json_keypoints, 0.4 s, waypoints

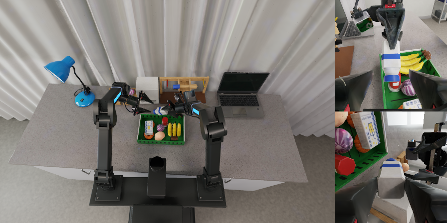R 407 -25 174, 16 84 -52, 12 50 86, 40. L 428 61 188, -17 -92 -36, -98 19 -4, 60. Camera -133 -39 1094, 50 0 -86, 0 -100 0
{"right": {"points": [388.3, -126.2, 236.4, 403.5, -40.4, 148.5, 410.6, -10.1, 199.9]}, "left": {"points": [448.3, 170.9, 230.9, 389.1, 68.5, 186.0, 467.7, 53.1, 189.1]}}

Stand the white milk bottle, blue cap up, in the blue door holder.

{"right": {"points": [389.8, -126.2, 240.4, 408.1, -29.4, 171.2, 410.2, -19.5, 188.4]}, "left": {"points": [446.4, 169.5, 225.2, 385.7, 66.9, 182.9, 464.5, 51.5, 183.4]}}
